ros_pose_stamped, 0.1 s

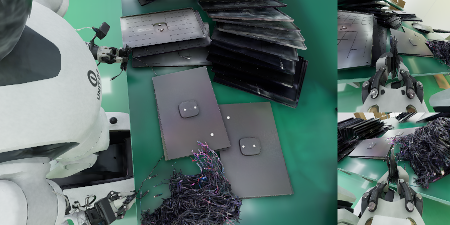R 143 -240 99, 91 36 -19, 32 -93 -19, 7. L 150 309 94, 97 -23 -12, -16 -91 38, 7. Camera 263 -237 867, 4 34 -94, 99 -13 0
right_pose: {position: {x: 0.1427, y: -0.2400, z: 0.0992}, orientation: {x: -0.769, y: -0.069, z: -0.610, w: 0.176}}
right_gripper: {position: 0.0075}
left_pose: {position: {x: 0.1496, y: 0.3089, z: 0.0938}, orientation: {x: 0.747, y: 0.062, z: 0.630, w: 0.204}}
left_gripper: {position: 0.0075}

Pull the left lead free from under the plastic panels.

right_pose: {position: {x: 0.1824, y: -0.2562, z: 0.1406}, orientation: {x: -0.743, y: -0.028, z: -0.646, w: 0.172}}
right_gripper: {position: 0.0000}
left_pose: {position: {x: 0.1855, y: 0.3313, z: 0.1313}, orientation: {x: 0.732, y: 0.070, z: 0.651, w: 0.186}}
left_gripper: {position: 0.0000}
